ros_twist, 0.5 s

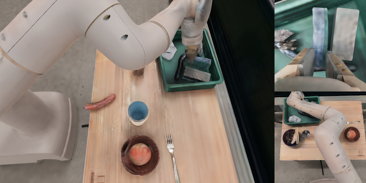R 802 176 63, 26 -9 -96, -32 -95 0, 19. Camera 502 -329 754, 4 45 -89, 100 -7 0

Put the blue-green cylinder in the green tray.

twist: {linear: {x: 0.001, y: 0.001, z: 0.003}, angular: {x: 0.00, y: 0.01, z: 0.02}}
gripper: {position: 0.044}
